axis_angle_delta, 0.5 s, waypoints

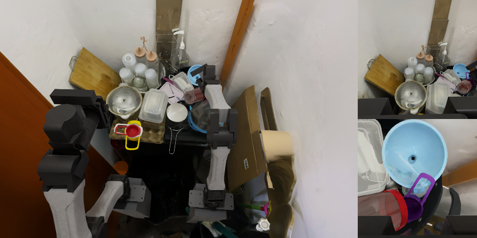R 548 -175 144, 67 1 -74, 41 -84 36, 19. L 186 210 480, 96 6 -26, 6 -100 0, 26. Camera -130 -50 992, 50 3 -87, 8 -100 2

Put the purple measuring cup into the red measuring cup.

right position: 0.9 0.2 1.0; rotation: 0.02 -0.97 -0.25 2.1; gripper: 1.9
left position: 0.1 0.0 -0.1; rotation: -0.47 0.88 0.12 0.5; gripper: 2.5
